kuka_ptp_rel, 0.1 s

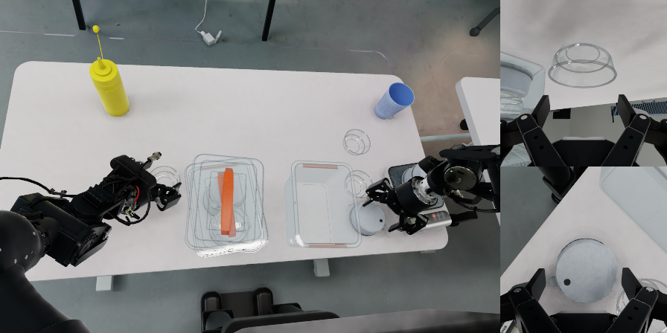R joints 87 -29 -56 74 28 25 -27, 286 -286 63, -16 20 -97, 76 65 1, 87. L joints -59 34 35 -65 86 22 -9, 410 256 61, 54 -46 -70, 64 77 -1, 87. Camera 138 200 851, 34 -18 -92, -7 -98 17

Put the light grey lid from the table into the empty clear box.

R: PTP_REL {A1 -0.48, A2 0.46, A3 0.00, A4 -0.73, A5 0.59, A6 0.02, A7 -0.39}
R: GRIP(87.4)
L: PTP_REL {A1 0.22, A2 -0.30, A3 -0.04, A4 0.42, A5 -0.06, A6 0.04, A7 -0.05}
L: GRIP(87.4)
